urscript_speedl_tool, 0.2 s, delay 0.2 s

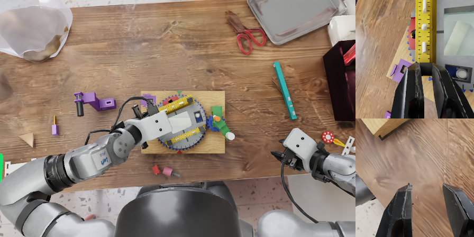R 260 643 83, -47 80 38, 60 -3 80, 31. L -55 612 162, 44 68 59, 41 44 -80, 12. Camera 737, 0 97 24, 100 0 0

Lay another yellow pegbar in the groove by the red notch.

speedl(in_tool([0.000, 0.000, 0.000, 0.00, 0.00, 0.00]), a=5) # right
rq_move(154) # right
speedl(in_tool([-0.011, 0.001, 0.012, -0.01, -0.02, -0.01]), a=5) # left
rq_move(255) # left
